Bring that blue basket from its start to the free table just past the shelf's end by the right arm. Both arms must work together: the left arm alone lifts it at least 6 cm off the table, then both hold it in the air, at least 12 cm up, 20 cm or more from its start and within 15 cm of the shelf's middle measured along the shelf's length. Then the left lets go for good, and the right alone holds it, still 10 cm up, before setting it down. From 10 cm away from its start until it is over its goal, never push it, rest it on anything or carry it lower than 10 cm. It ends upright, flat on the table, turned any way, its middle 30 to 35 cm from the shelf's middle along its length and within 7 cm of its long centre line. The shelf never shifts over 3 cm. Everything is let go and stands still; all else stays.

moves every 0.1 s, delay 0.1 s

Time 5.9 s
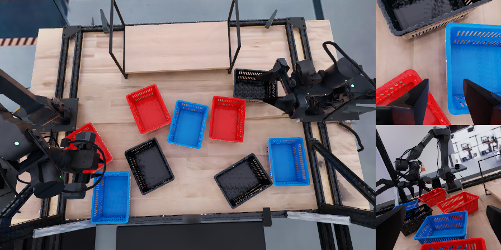C575 R549638317400494496494533594080 L436670262546588488504484401033

L510508495
L509510496
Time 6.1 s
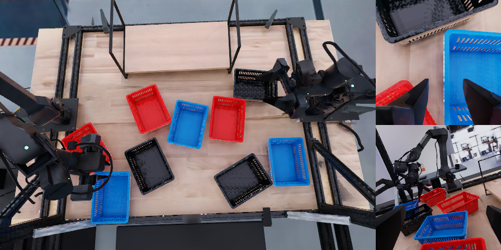C575 R549638317400494496494533594080 L438672261546588488505484401033

L509510496499499499500
L507508497
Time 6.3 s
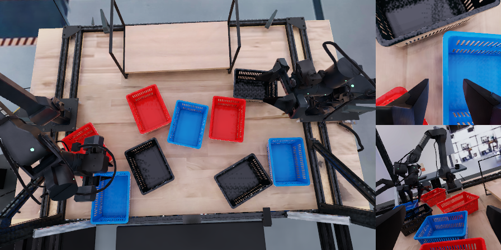C575 R549638317400494496494533594080 L440674260547588488505484401033

L506506497
L504505498
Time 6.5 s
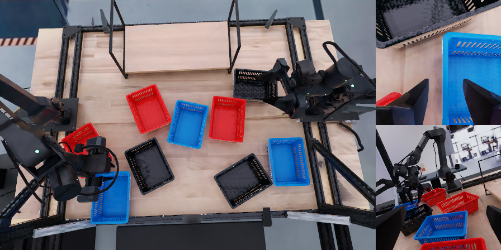C575 R549638317400494496494533594080 L441676260547587488505484402033

L503504498500499500485
L503503498500499500485
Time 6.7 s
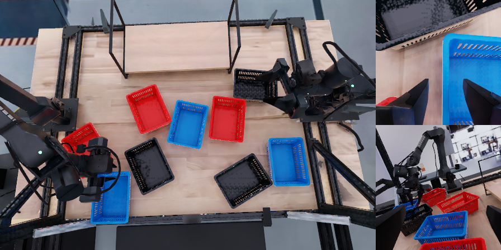C575 R549638317400494496494533594080 L441677260547588488505484401027

L504503499500500500490
L504503498
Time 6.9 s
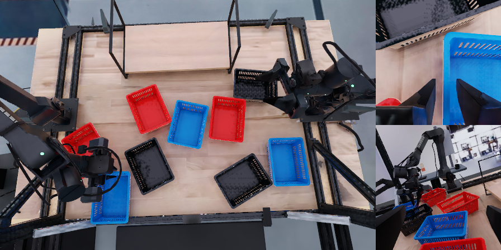C575 R549638317400494496494533594080 L442678260547588489506484401018

L504503498
L502501499
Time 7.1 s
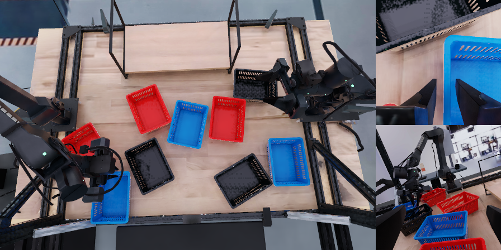C575 R549638317400494496494533594080 L442679260547588489506484401018

L501500499499500500483
L501500499499500500483
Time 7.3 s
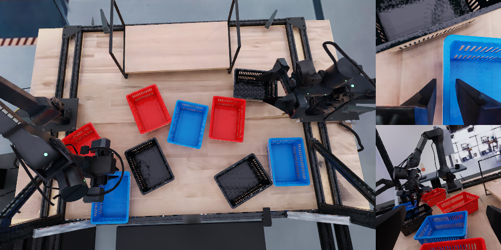C575 R549638317400494496494533594080 L442679260546588489506484401008

L501499499500500500493
L501499499
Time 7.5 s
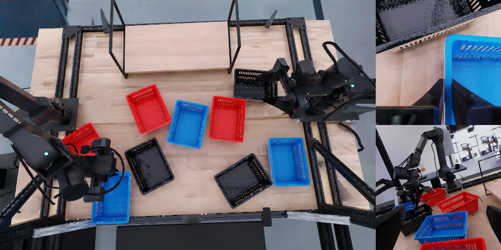C575 R549638317400494496494533594080 L442679260546588488506484402005

L501499498
hold
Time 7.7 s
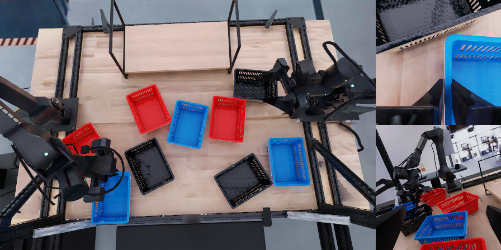C575 R549638317400494496494533594080 L442679260546588489506484401005

L501499499
L501499499
L501499499
L501499499
L501499499
L501499499
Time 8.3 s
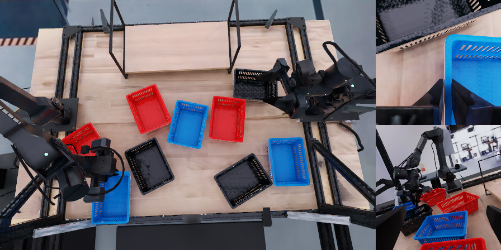C575 R549638317400494496494533594080 L442679260546588489506484401005

hold
hold
R497496497501500499460 L501485499
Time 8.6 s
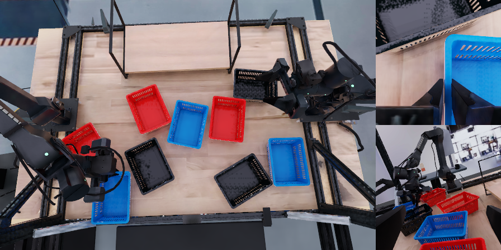C575 R549638317400494496494533594080 L442679260546588489506484401005

R493493494501500498460 L501471499
R492492494502500496466 L501463499
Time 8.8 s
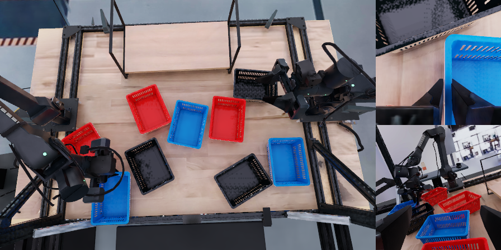C575 R548637316400495495493533594048 L443674259546588488506484401005

R493493496502500494486 L501463502
R494495496503500494495 L501462502
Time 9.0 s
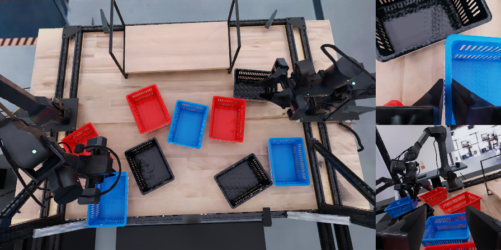C575 R547635315400498495494532595035 L443666259546588488506484401005

R494495495503500494500 L504463506
R494495495504500493500 L507465510
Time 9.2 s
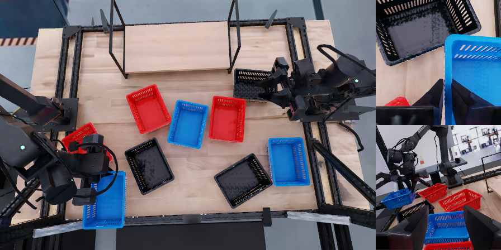C575 R545634314400502495496530595034 L444659260546588488506484401005

R494494496503500493500 L508468511
R493495495504500491500 L511472514
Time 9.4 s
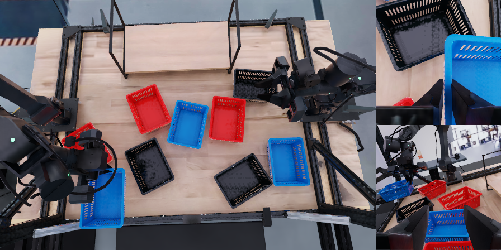C575 R544633313400508495497528596034 L445653262546588488506484401005

R492494494504500490500 L514475519
R491493493505500490500 L517479523
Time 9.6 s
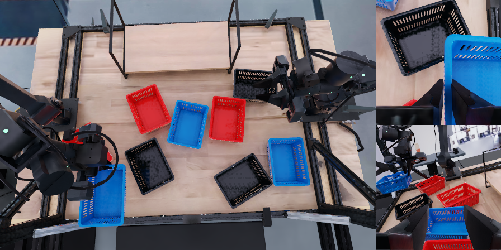C575 R543632311401514495498525597034 L448648266546588488506484402005

R490493494505500490500 L518483524
R490493494505500489500 L518489526
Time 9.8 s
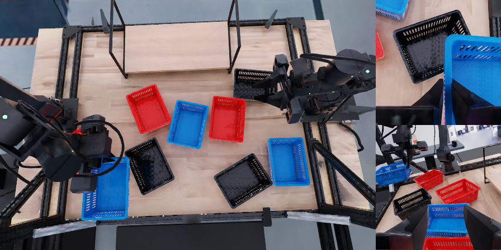C575 R541630310402521496500522598034 L452644270546588488506483402005

R490493495505500489500 L519492527
R489494494505499489500 L520495527
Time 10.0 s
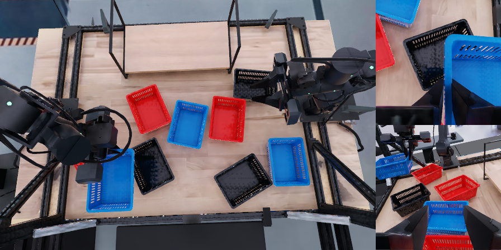C575 R539629309404529496502519598034 L455643276546588488506483402005

R489495495505499490500 L520496527
R489495494505499490500 L520496527
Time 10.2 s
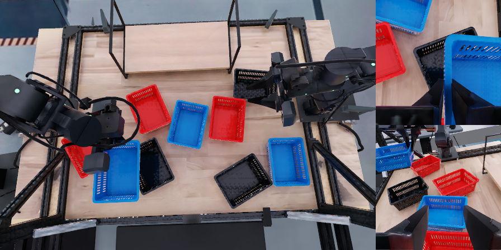C575 R536629308407537497502515599034 L459642282546588488506483402005

R489495494505500490500 L520496527
R488494495505500489500 L520497527
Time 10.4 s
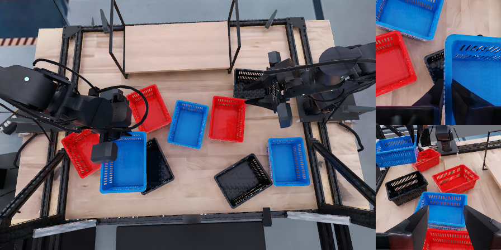C575 R534627307410544498503511599034 L463642287546588487506482402005

R488495495505500489500 L520497527
R488496496504500489500 L521497527
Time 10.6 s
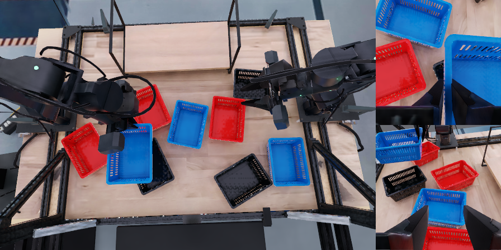C575 R532626306414550500504507600034 L467641293546588487507482402005

R488496496504500490500 L521496527
R488496497505500490500 L520496528
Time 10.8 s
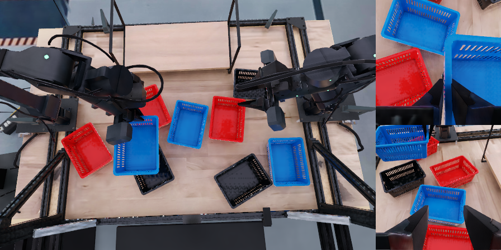C575 R529625305417556501504504600034 L471641298546588487506482402005

R488496496505499490500 L520496528
R487497496505499489500 L520497527
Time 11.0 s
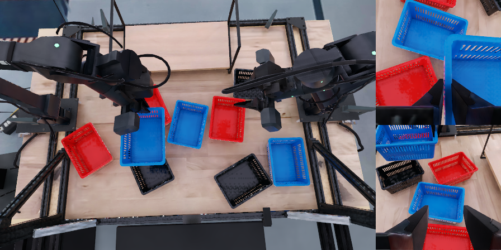C575 R527624304421562503504500600034 L475640304546588486506482402005

R486497497505500489500 L520497527
R487497498505500490500 L520497527
